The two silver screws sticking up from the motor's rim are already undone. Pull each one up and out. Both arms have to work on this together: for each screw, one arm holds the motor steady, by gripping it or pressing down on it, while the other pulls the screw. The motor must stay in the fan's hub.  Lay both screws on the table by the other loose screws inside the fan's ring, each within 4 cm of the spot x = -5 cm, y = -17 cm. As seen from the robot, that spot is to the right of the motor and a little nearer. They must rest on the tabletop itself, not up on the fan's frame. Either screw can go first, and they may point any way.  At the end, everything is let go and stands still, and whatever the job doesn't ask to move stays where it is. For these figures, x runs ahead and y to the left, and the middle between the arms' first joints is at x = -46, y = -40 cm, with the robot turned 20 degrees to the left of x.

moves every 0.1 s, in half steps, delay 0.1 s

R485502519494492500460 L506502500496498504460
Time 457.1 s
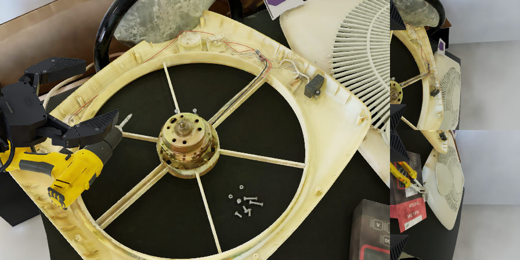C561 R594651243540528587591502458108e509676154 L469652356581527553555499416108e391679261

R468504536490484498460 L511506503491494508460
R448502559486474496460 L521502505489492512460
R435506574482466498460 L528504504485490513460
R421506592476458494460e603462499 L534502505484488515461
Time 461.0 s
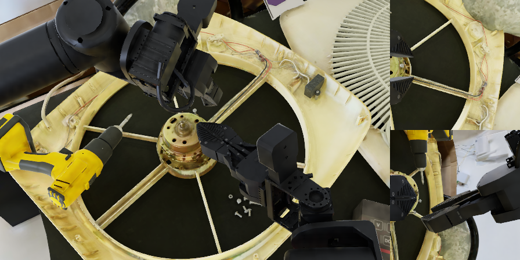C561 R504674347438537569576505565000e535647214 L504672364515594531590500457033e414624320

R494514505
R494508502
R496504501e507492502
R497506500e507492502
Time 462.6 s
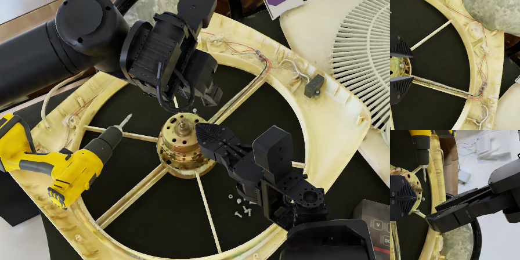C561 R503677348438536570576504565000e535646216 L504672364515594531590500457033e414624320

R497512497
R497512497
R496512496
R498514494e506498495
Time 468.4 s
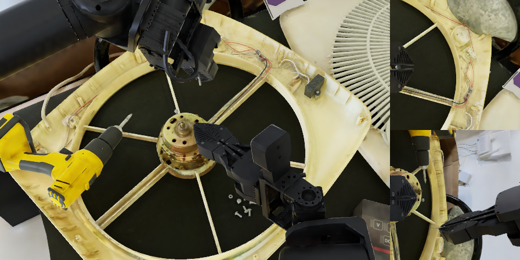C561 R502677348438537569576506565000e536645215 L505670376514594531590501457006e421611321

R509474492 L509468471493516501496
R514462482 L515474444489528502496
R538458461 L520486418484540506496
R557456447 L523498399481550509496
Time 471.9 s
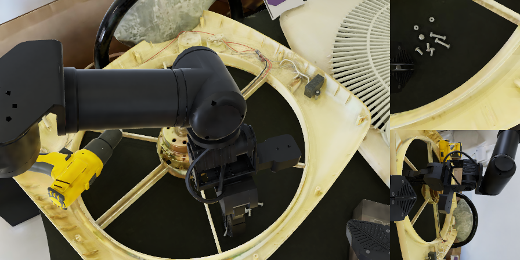C561 R556655297438537569576504565000e563635171 L520706311507598484526482405017e447611311

L500500500500500500506
hold
hold
hold
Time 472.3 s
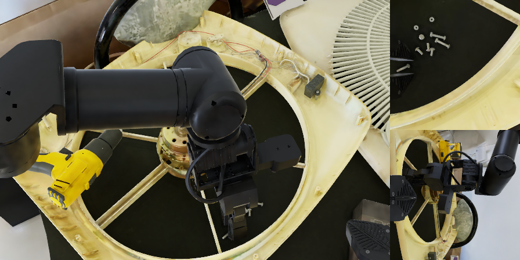C561 R556655297438537569576504565000e563635171 L520706311507598484526482405022e447610311

hold
L500494500
L500490500
L498470504
L500452508
L501424516
L499408517
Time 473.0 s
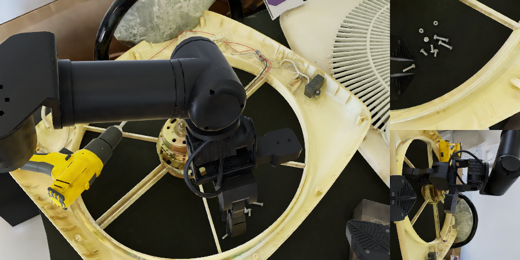C561 R556655297438537569576504565000e563635171 L519698312506598483526482405022e446605311

R489504512 L495384531504490499500
R476506524 L491370538506482500500e482416500
R459512542 L478384565513460499500e446404511
R450514552 L465406587521440500500
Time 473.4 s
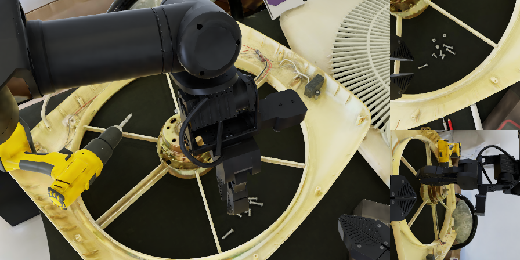C561 R553655300438537569576505565000e562636173 L518677316508598485535483408022e441595312

R434518567 L445442597523428501500e391426522
R422520578 L444460590521426503500
R416522583 L448484573518430502500
R417522584 L455494570518432502500
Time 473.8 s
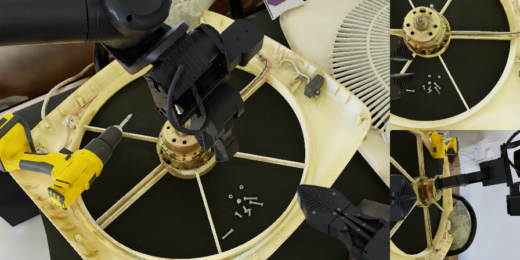C561 R539659314438537569575505565000e558640184 L509666336510599505577495436022e423582316

R417522584e454526581 L461500561516432499500
R417522584500498497500e449524581 L467502556516434497500
R416522586 L464500562517434498500
R419526586 L459500568517432498500e492534509
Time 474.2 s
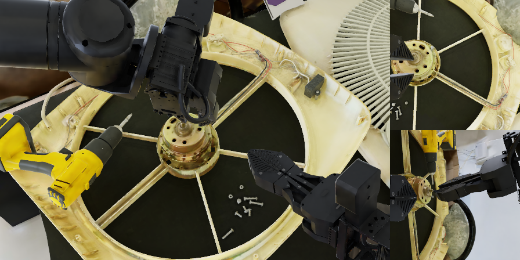C561 R522663330437537568575504566000e550644199 L500666351503597523598501482022e412588319

R428532575 L464514562516440499500e505548512
R440538564 L473532548511446498500
R459540550 L484546527506466500500
R468538539 L492554515503484500500
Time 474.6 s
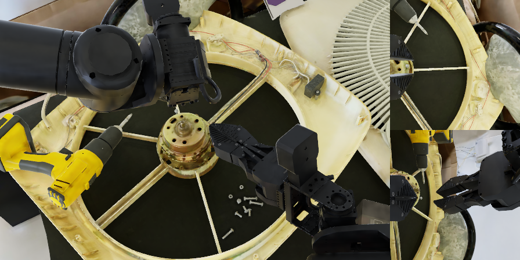C561 R507670345437537568574504567000e539644213 L493671364492594532597500526022e413595321

R484528525 L495544507501494501500e507540505
R492518515 L497528500e501536504
R501508510e504490504 L503514497
R501504504e507490502
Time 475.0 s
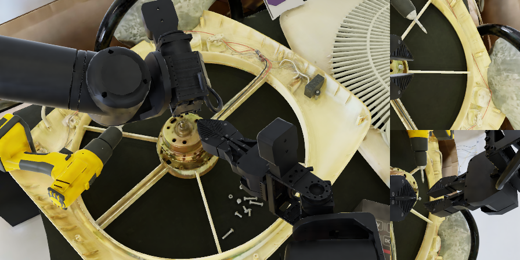C561 R504674349437537568574504567000e535644217 L492678365490594533596500528022e415600321

R507504502
R507504502 L503496500
R504502502
R504502502
R505502503
R504502502
R504502502
R503502503
R503502503
R504502502
R504502502
R504502502
R504502502
R504502502
hold
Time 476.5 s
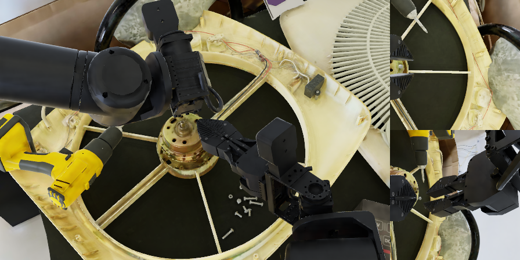C561 R504675349437537568575504566000e536643217 L492678365490594533596500529022e415600321

hold
hold
R499506501
R496512504
R494518505
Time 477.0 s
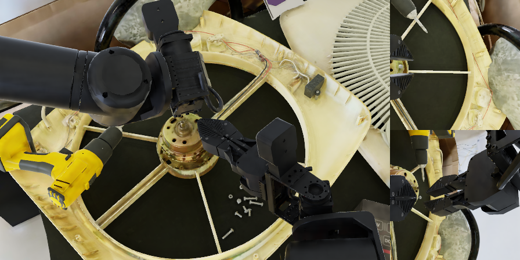C561 R504675349438537569575503566000e536643217 L492678365490594533596500529022e415600321

R494514502
R497512500
R499510499
R496512498
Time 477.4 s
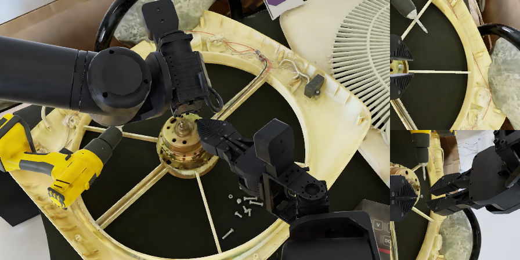C561 R504677350438537569575503566000e535643218 L492678365490594533596500529022e415600321

R496510498e506496498
R496510498e509494498
R503510500
R503510500
